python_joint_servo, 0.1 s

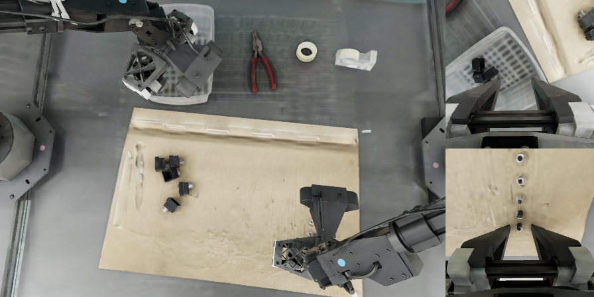R joints 30 17 25 -1 49 126, -187 -151 17, 2 0 -100, -7 -100 -1, 27. L joints 23 6 20 -2 60 56, 139 120 111, -1 -9 -100, -85 53 -4, 44. Camera -168 -18 788, 24 5 -97, 4 -100 -4
right.servo_j([0.528, 0.296, 0.428, -0.024, 0.850, 2.198])
right.gripper.move(0.027)
left.servo_j([0.400, 0.106, 0.341, -0.039, 1.047, 0.979])
left.gripper.move(0.044)

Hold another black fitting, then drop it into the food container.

right.servo_j([0.527, 0.251, 0.407, -0.020, 0.913, 2.193])
right.gripper.move(0.028)
left.servo_j([0.167, 0.051, 0.400, -0.011, 1.059, 1.318])
left.gripper.move(0.045)
